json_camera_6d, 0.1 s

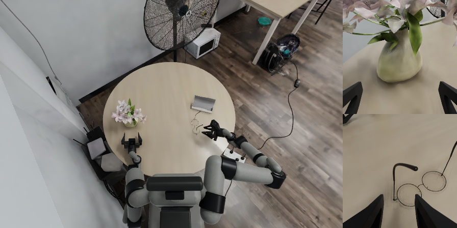R 221 109 1202, -82 -8 56, 41 -78 48, 36. L -276 141 1242, -13 -87 48, 97 -1 23, 89. Camera 1201, -2 -49 -87
{"right": {"position": [0.221, 0.109, 1.202], "rotation": [-0.398, -0.626, -0.671, 0.406, -0.776, 0.483], "gripper": 0.036}, "left": {"position": [-0.276, 0.141, 1.242], "rotation": [0.194, -0.499, -0.844, 0.973, -0.013, 0.231], "gripper": 0.089}}

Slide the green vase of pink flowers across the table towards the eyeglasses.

{"right": {"position": [0.221, 0.110, 1.202], "rotation": [-0.397, -0.627, -0.670, 0.408, -0.775, 0.483], "gripper": 0.037}, "left": {"position": [-0.277, 0.135, 1.237], "rotation": [0.190, -0.479, -0.857, 0.974, -0.021, 0.227], "gripper": 0.090}}
